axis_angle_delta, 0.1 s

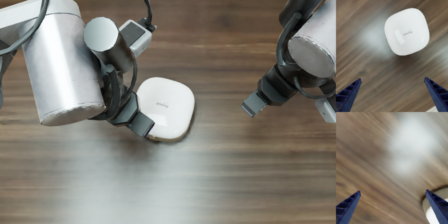R 411 -200 110, 0 0 -100, -67 74 0, 103. L 367 78 177, 17 -13 -98, -60 -80 0, 103. Camera 150 1 866, 28 -2 -96, -1 -100 1

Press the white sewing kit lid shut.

right position: 0.0 0.0 0.0; gripper: 10.3
left position: -0.1 0.7 0.6; rotation: 0.86 -0.50 0.00 0.2; gripper: 10.3
